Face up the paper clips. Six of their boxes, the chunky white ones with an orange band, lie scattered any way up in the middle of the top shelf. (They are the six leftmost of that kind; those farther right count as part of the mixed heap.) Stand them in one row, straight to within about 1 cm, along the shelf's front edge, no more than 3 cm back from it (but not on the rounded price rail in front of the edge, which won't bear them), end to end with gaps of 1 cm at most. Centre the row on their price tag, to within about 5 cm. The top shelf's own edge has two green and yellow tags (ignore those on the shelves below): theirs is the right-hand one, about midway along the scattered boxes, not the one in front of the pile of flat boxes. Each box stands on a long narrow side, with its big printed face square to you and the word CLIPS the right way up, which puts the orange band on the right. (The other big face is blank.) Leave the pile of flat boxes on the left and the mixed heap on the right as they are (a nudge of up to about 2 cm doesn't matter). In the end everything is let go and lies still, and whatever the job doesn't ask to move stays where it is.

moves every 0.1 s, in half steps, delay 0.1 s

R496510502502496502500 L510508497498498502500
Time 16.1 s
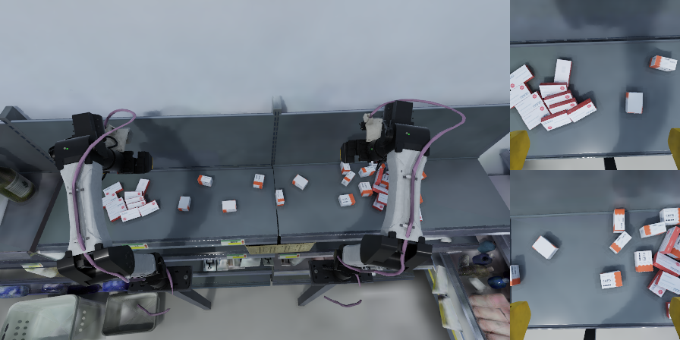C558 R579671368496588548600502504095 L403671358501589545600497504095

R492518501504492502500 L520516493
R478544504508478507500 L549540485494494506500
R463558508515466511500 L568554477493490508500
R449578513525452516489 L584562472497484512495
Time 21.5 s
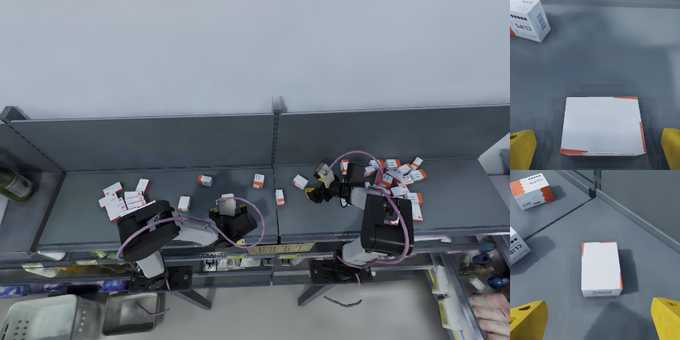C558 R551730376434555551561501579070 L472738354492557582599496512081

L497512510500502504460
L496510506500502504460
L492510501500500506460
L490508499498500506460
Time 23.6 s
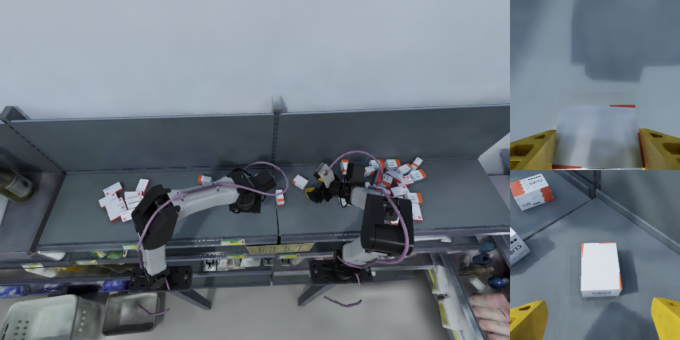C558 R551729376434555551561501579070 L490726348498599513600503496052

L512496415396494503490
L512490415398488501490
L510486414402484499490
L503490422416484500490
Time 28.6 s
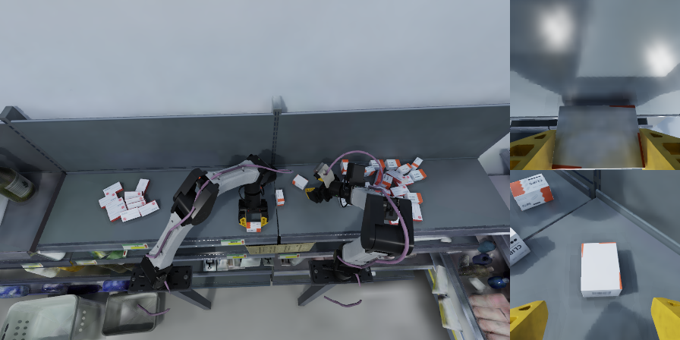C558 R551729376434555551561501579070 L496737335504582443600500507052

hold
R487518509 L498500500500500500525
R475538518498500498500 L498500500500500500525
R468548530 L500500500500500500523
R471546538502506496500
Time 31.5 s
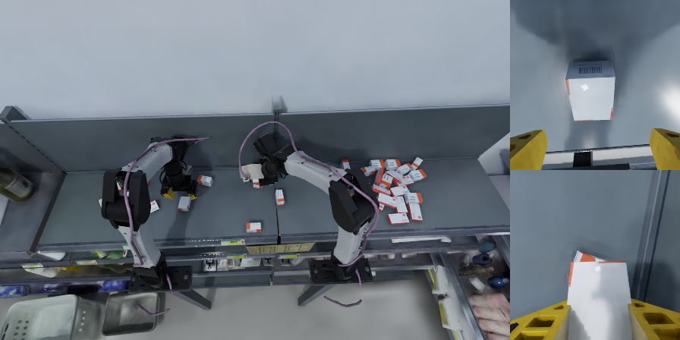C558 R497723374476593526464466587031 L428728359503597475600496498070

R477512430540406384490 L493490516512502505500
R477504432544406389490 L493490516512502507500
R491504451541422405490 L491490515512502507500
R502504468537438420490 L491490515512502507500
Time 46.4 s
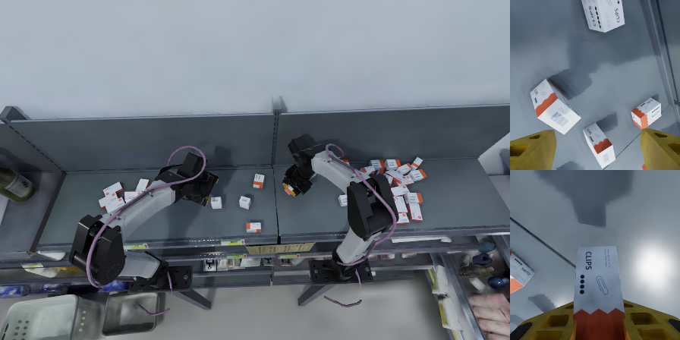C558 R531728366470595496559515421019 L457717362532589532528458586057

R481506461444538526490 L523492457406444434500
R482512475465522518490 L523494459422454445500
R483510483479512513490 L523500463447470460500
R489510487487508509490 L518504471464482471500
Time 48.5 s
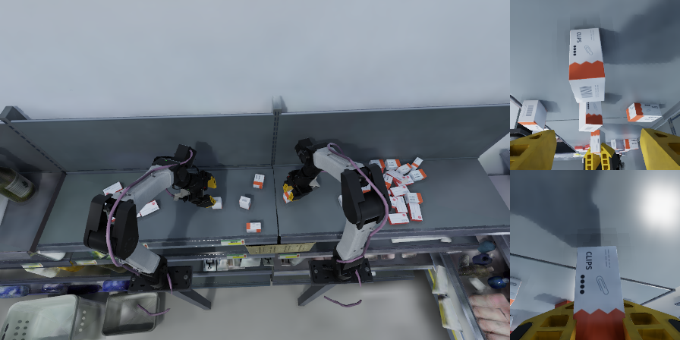C558 R529731362459589482544503410019 L459721359556583507492497600057

R499500488492502501490 L501498488494500498500
R499500488492500501490 L501498488494500498500
R497500490492500501490 L501498490
R499500488492500501490 L501498490
R499500488492500501490 L501498490
R499498490494500504490 L501498490
R497498490492500503490 L501498490
R497498490492500501490 L501498490
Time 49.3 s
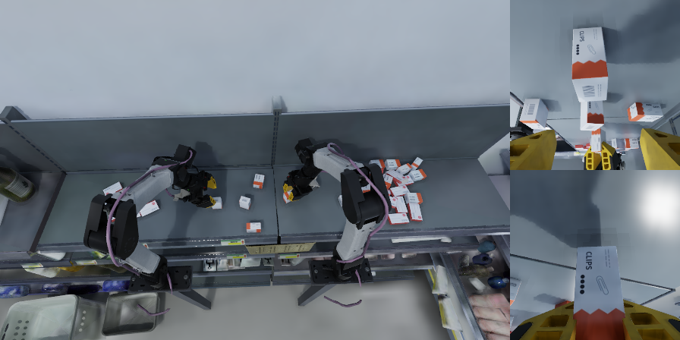C558 R528731362458589482544503410019 L459721358556583506492498600057

R499498490492502501490 L500498494
R499498490494500502490 L500498496
R499498490494500502490
R499498490494500502490
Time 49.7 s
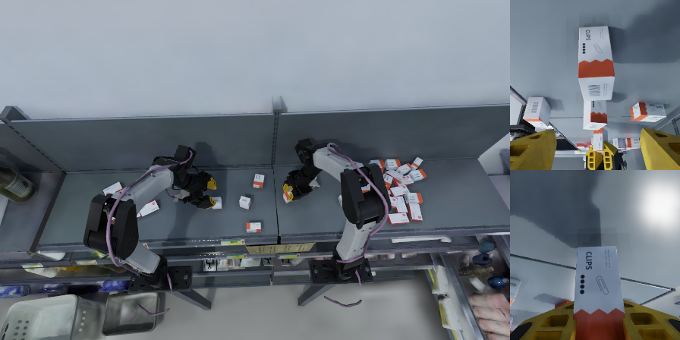C558 R528731362458589482544503410019 L459721358556582505492500600057

R499498490494500502490
R499498490494500502490 L498522502
R499498490494500502490 L498546504500496500500
R493506485492500503490 L496564506
R485516483494500504490 L497568510502494500500
R485524483494500502490 L499552518506494500500
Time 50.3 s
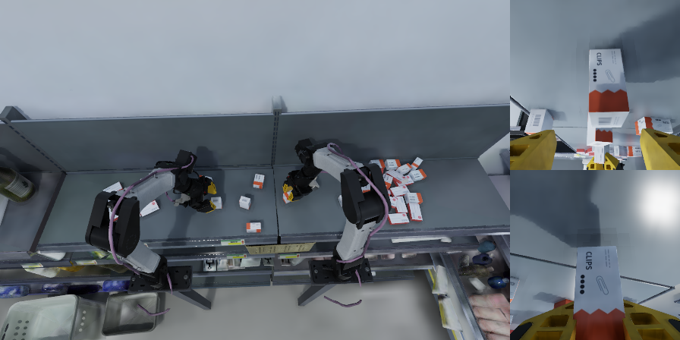C558 R528732361457588481544502410019 L458729356556583502491504599057

R487526487 L501540520508494499500
R484520495 L501526520510496499489
R486516499 L501520518508498501489
R488510501 L501512516508498501460
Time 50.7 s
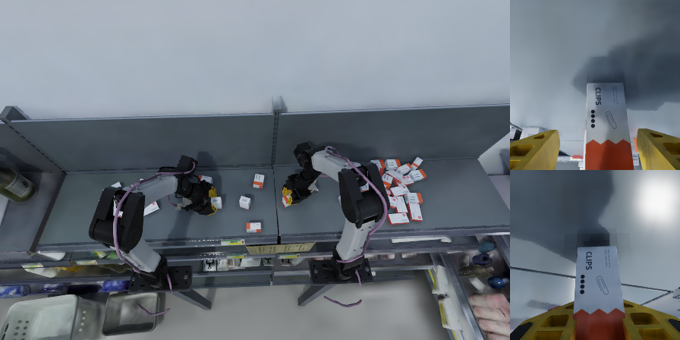C558 R527735360457588479543500410019 L459735357556583505489502599039

R490508501 L501508514506500500460
R492506499500498502539 L499504510504500502469
R492506497500498502539 L499504508504500502482
R492506497500498502529 L499500508504500502482
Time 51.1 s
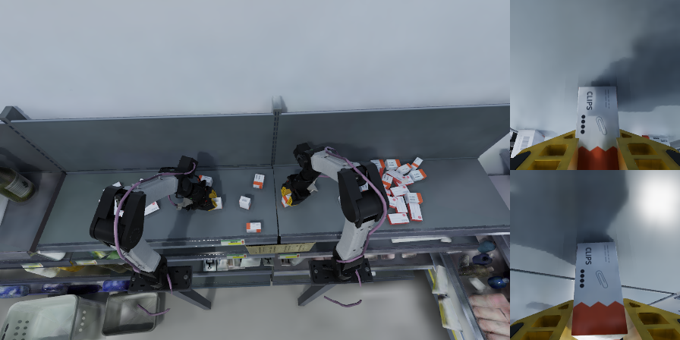C558 R527735360457588479543500410056 L459735357557582505489502599019

R494504498 L500498506504500502482
R500482500500500500500 L500478506
R508460505500500498500 L500458504
R508428507504498498500 L502432502508506501490
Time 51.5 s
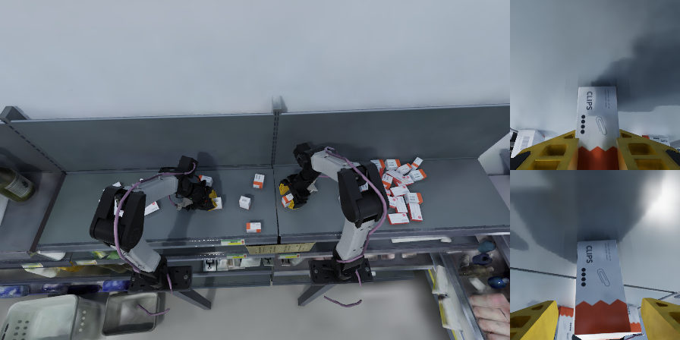C558 R527734360457588478543498410056 L459733357556583504488503599019

R503402512508494501500 L504410504514512499490
R485416515524476506500 L508424499534536498490
R465442514537460511500 L513452487548558497490
R433474515557434516500 L518478471566584496490
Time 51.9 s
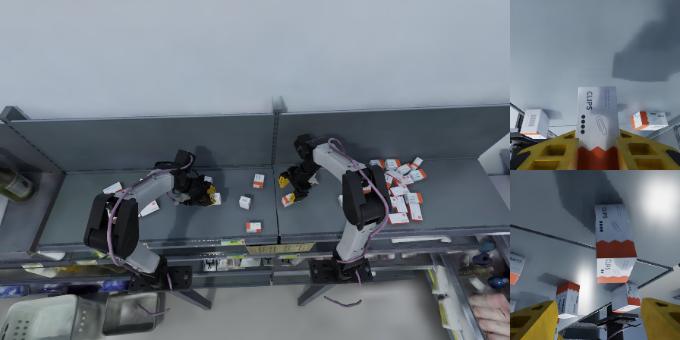C558 R525724363456588482549507413056 L459724357557582508498492600019

R404488526577412521500 L523494463580604495490
R385490542597400525500 L527496464597616495490
R380492554606394527500 L532490472607622491490
R378494560612394528500 L534486478617624490490
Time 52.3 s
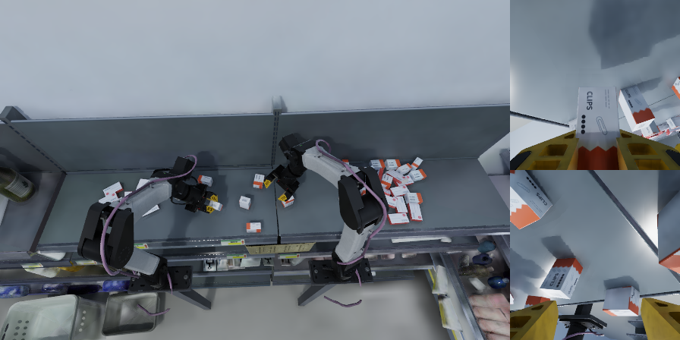C558 R507723364451587492580542458056 L461726348563578504549456575019

R373494566616392528500 L535484480621624488490
R371498565621394526500 L535486480623624488490
R367502565623396524500 L537484482627622489490
R365500565627398523500 L537484482629620487490
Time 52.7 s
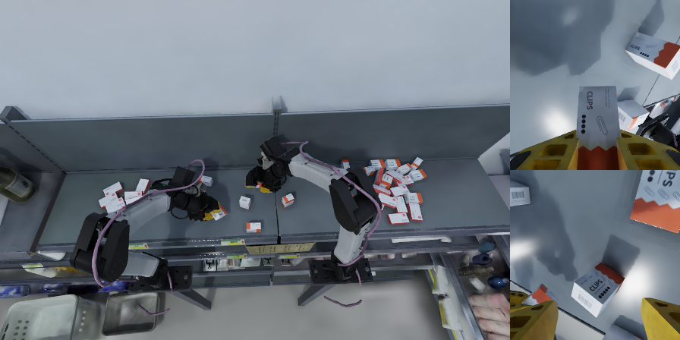C558 R489725369440580505578557527056 L464728341569572503572431510019

R359492567631400525500 L537482482633618485490
R359486567633404525500 L537480482635616485490
R359476567634410527500 L539480483637614483490
R371468563619426526500 L539478485637610483490
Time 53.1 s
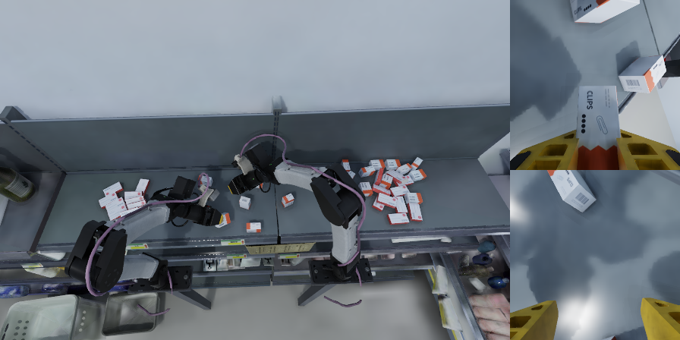C558 R473730373430571511550537578056 L466729336574568502558439446019

R380460560604440527500 L537478484638606481490
R404460550577462523500 L539482491622590480490
R425466539553478520500 L540486495606576481490
R446470528535488514500 L542494505577552483490
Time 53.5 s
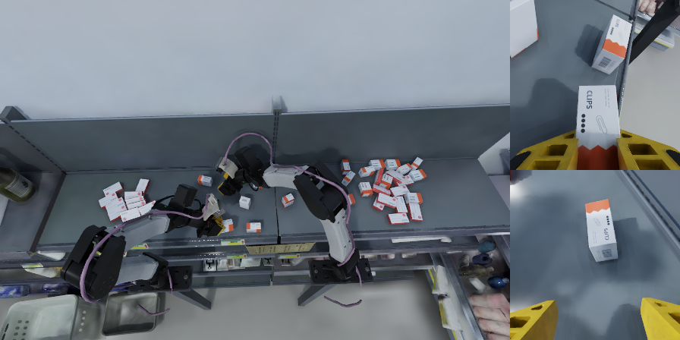C558 R461731378422561515527510596056 L469731331578563501521475405019

R454472523525494514500 L541500513555534486490
R465472520521498511500 L535500516537518488490
R469470518517498511500 L529494518529512488490
R471470516515500509500 L523486520525508490490
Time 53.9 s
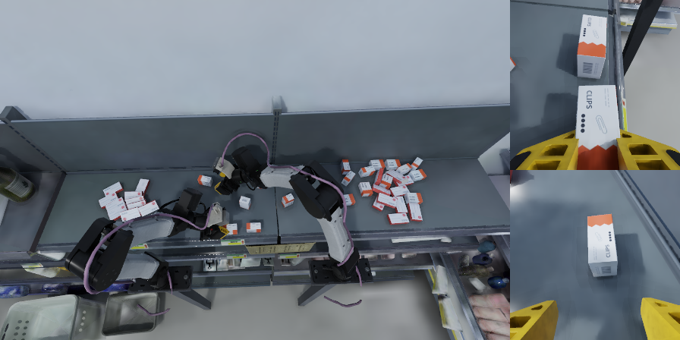C558 R459731378421560516524506597056 L473734330580560500508489401019

R473472516515500509500 L517484519521506491490
R475474514515500509500 L515484515518504493490
R475474514513500509500 L513484511517504493490
R475476512513500509500 L513486511517504493490
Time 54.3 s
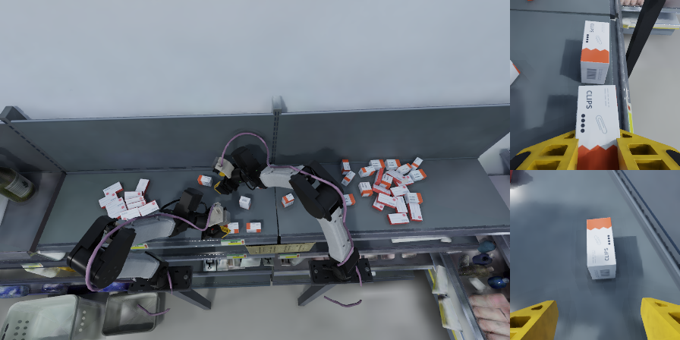C558 R459731379421559517525506597056 L474734331581559501507492401019

R475476512513500509500 L511486511514504495490
R475476512513500509500 L511486511514504495490
R475476512513500509500 L511486511514504495490
R475476512513500509500 L511486511514504495490
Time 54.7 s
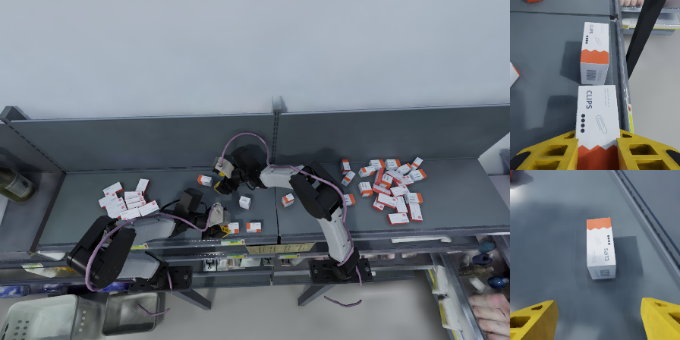C558 R459730379421559517525505597056 L474734331581559501507492401019

R477476512511500509500 L511486511514504495490
R483480511510500507500 L511486511514504495490
R493488510506500504500 L511486511514504495490
R498494506 L509488511512504495490
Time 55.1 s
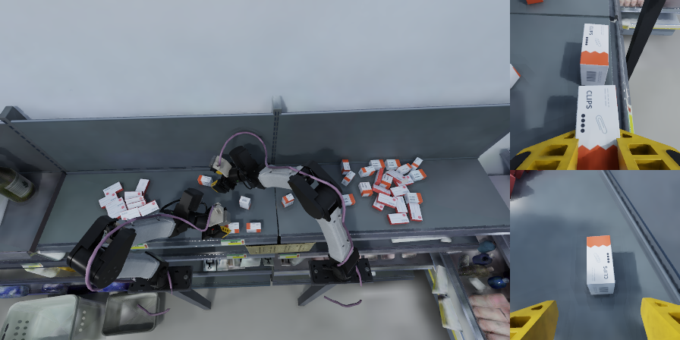C558 R456728380419556519524502597056 L474734332581558501506493400019

R498496504 L505490508510502497490
R498498504 L504494506506500498490
R500498504 L502496504
R498498504 L502496504
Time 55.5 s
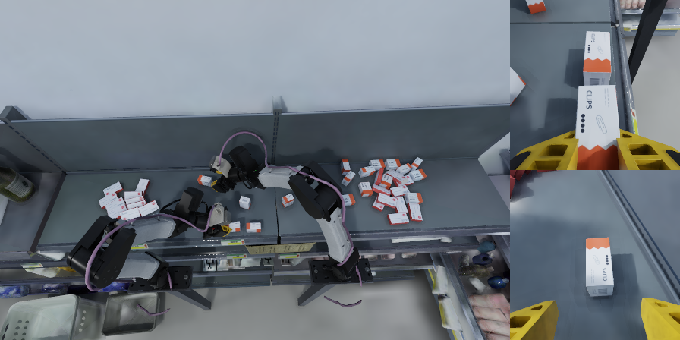C558 R456728380419555519524501597056 L475733332582557502506496400019

R500496504 L500496504
R500496504 L500496504
R500496504 L500496504
R500496504 L500496504
R498496504 L500496504
R498496504 L500496504
L500496504
L500498502
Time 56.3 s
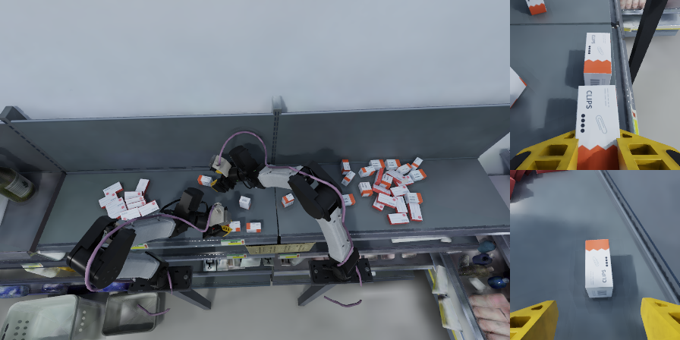C558 R456728380419555520524501597056 L475733332582557503506497400019

hold
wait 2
L510508501
L518516501
L524524502
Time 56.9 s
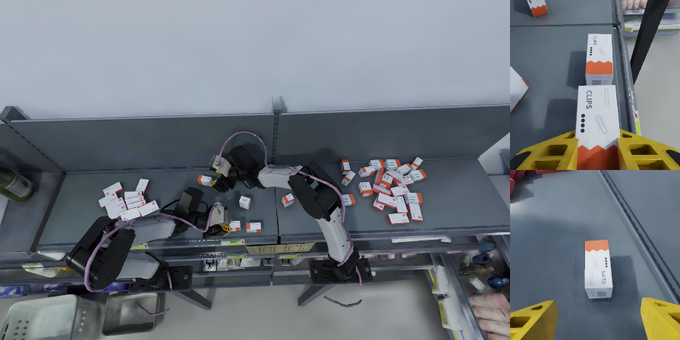C558 R455728380419555520524501597056 L476733333582557503505499400019

L522530501
L518524503
L514518505
L508510505
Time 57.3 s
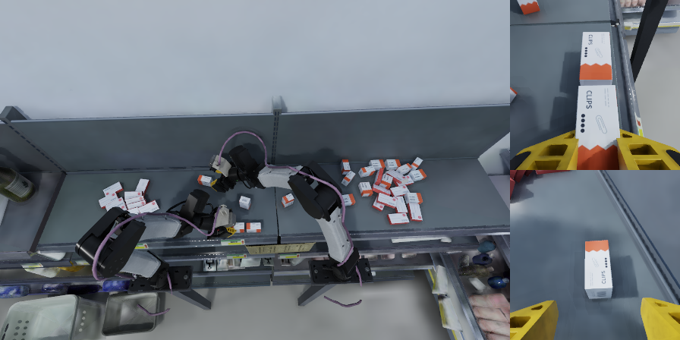C558 R455728380419555520524501597056 L479736333582557503504499400019

L504510502
L500508498
L498510496
L498512494494498502490
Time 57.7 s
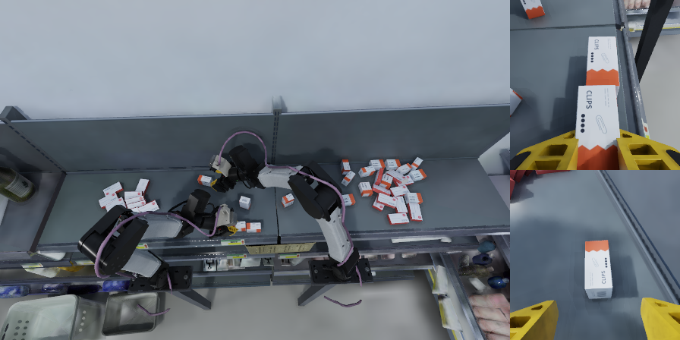C558 R455728380419555520524501597056 L480736334582557504505500400019

L498512494494498502490
L498512496494498502490
L498512494494498502490
L498512494494498502490
L498512494494498502490
L498512494494498502490
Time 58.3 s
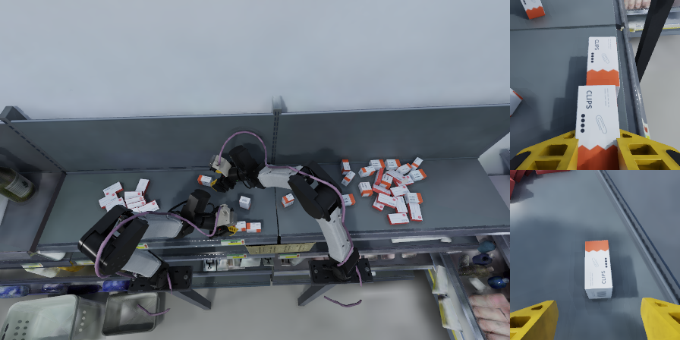C558 R455728380419555520524501597056 L480736334582556504505500400019

L496512494494498502490
L496512494494498502490
L496512494494498502490
L498510494494498502490
L498510496494498502490
L498510496
L498508496
L498508496
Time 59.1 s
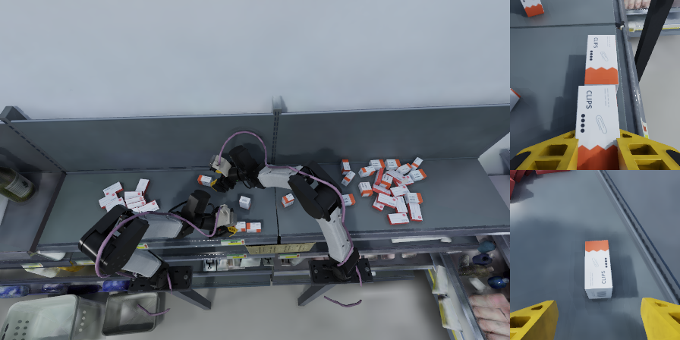C558 R455728380419555520524501597056 L480737333582557504505499400019

L498508496
L498508496
L498508498
L498508498
L498506498
L500506498
L500506498
R482516503 L500506498496500500538
R461528507 L498508498496500500538
R451542509 L500506498496500500530
R450546503 L500506496
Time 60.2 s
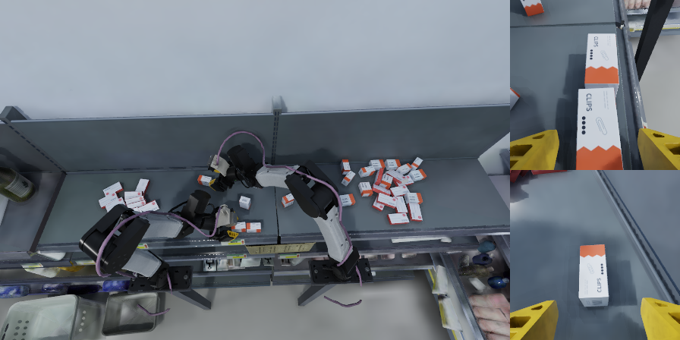C558 R450732382419555519523500597056 L480737333582557504505500400055

R458538499 L494486494
R466526504 L490466493
R474514504500502502490 L482438493494500502500
R480506503500502502490 L478418497494498502500
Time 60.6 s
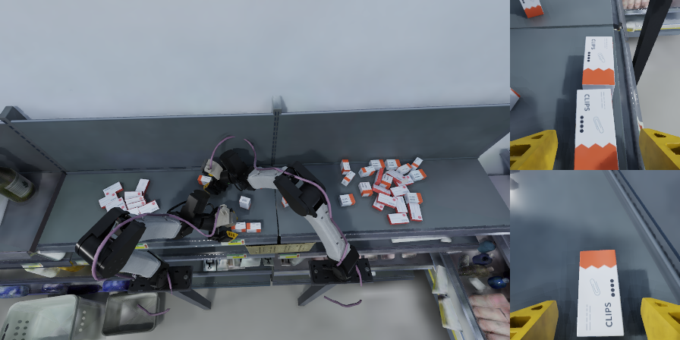C558 R446738383419556519523500597052 L479733333582556505506500400056

R488502499500502502460 L460434495479484509500
R490500495500502502460 L443464488463470516500
R494500494498502502470 L411494482436444526500
R494500494498502502482 L389506486418422533500
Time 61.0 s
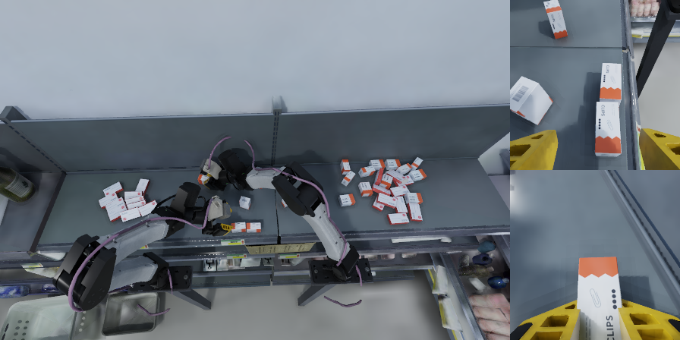C558 R445738384419555520523500597019 L470721334579560513523490403056

R498500494498502502482 L370502489408404534500
R499498492498500500482 L363502487402396533500
R503482492 L357506478396392531500
R505466490 L358508470394390527500
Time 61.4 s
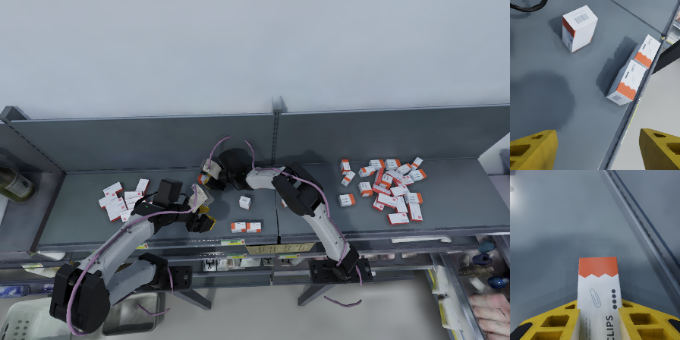C558 R445738384419555520524500597019 L450718338560577522570463439056

R505440488502498496490 L358504464392388523500
R507414484505496492490 L360502460392390519500
R512412469524486476490 L364496459395390515500
R513414457543476463490 L367490457397392511500
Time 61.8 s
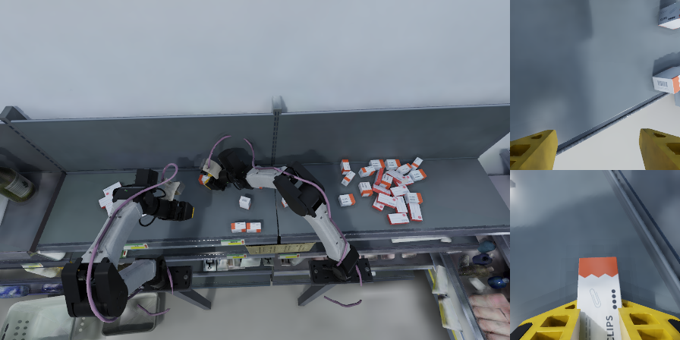C558 R446733382423560519521495598019 L428717339543589513589456509056

R518432435564458442490 L371484455397392507500
R529456420575444423490 L373480455395392505500
R544474419582434409490 L385478454400400501500
R553480421583426401490 L397476453404408497500
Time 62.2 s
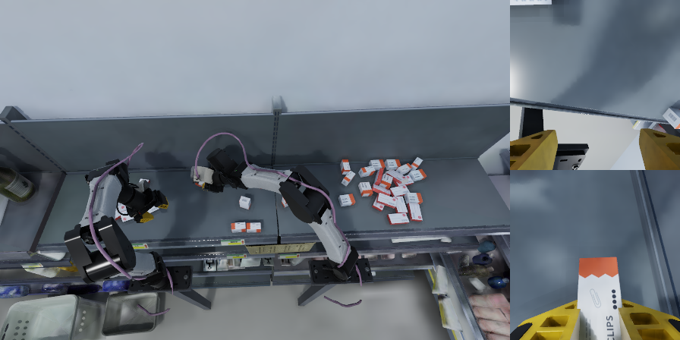C558 R446729370440576524485460590019 L405716339539592496567475570056

R563478430581420399490 L429478453422430495500
R564472436577416397490 L457478455436450494500
R568470438573412397490 L489480455454472493500
R568470438567410394490 L505480460468484494500
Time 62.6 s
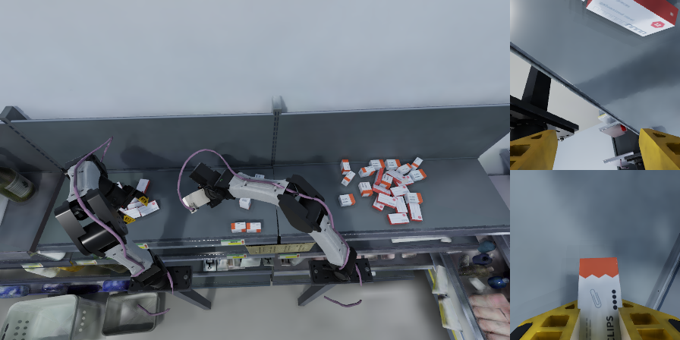C558 R450728359462587533437450560019 L396715338542590486547492588056

R570480443561412392490 L510482465476492494500
R570486447557412392490 L510484469480494495500
R565504460547428403490 L510486473480496495500
R562522472538442414490 L510486473482496495500
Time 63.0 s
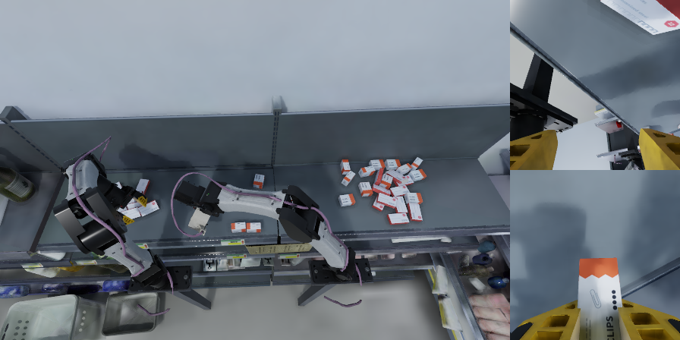C558 R453724349482586547404473512019 L396715337542589485545494589056

R555534490524464437490 L510486473482496495500
R544534501517478459490 L510486475484498493500
R536528502510490473490 L510486475484498493500
R534528500507494478490 L510486475484498493500
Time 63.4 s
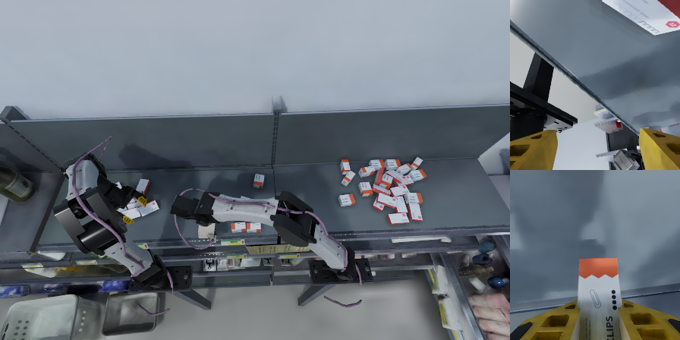C558 R457728348492584553400493496019 L396714337542589484545494589056

R528518500505498484490 L510486475484498493500
R528516498505498484490 L510486475484498493500
R528512498503500484490 L510486475484498493500
R528512498503500484490 L508486476484498495500
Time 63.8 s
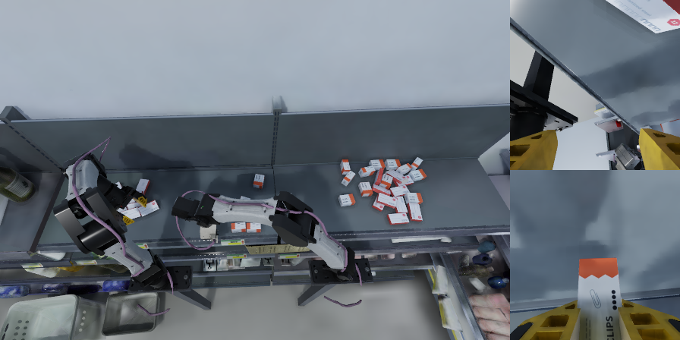C558 R457729348492584554400493495019 L397714336543589483544496590056

R528512496503500484490 L505490480486498495500
R528510496503500486490 L505494484490498495500
R528510496503500486490 L507494486492498495500
R528510496503500486490 L507496486492498497500
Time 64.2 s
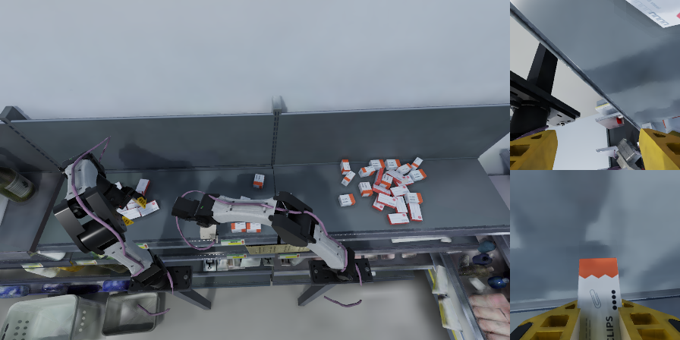C558 R457729348492584554400493495019 L397713336544588481544497590056

R528510496503500486490 L507496488492500497500
R528510496503500484490 L507496488492500497500
R530510496503500484490 L507496488492500495500
R528510496503500484490 L507496488494500496500
R528510496503500484490 L509496489494500496500
R528510496503500484490 L509496491494500496500
R528510496503500484490 L509496489494500496500
R528510496503500486490 L509496489494500496500
R526510496503500486490 L507496488494500496500
R522510496501498490490 L507496488494500496500
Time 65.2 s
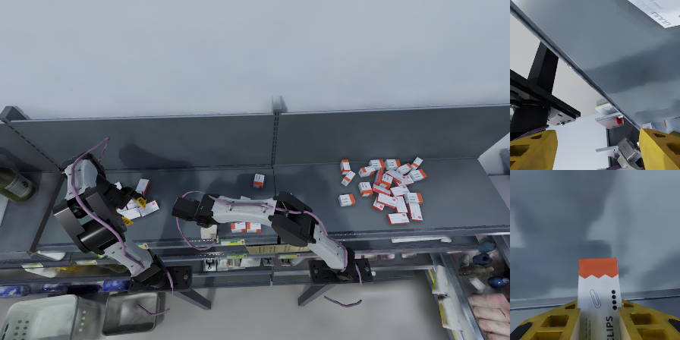C558 R458730348494583555400496495019 L397713336543588481544498590056

R518506495501498492490 L507496488494500496500
R516506495501498492490 L509496491494500496500
R510500497 L509496491494500496500
R510498497 L509496489494500496500
